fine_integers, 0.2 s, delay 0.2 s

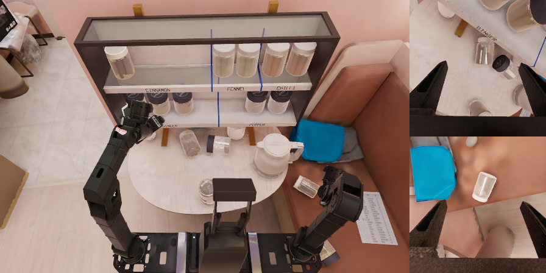R 205 -484 330, 34 -49 -81, -84 24 -49, 99. L 363 229 600, 66 -6 -75, 39 -83 40, 98. Camera -173 23 1320, 57 1 -82, -1 -100 -3
20471,-48365,33043,-16707,24649,-9772,9905,36263,22866,60036,26107,7659,9583,9818

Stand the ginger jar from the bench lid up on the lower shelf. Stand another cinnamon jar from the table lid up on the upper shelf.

17454,-50359,28640,-15183,26540,-7550,9924,33747,19958,56162,26172,8837,5821,9960
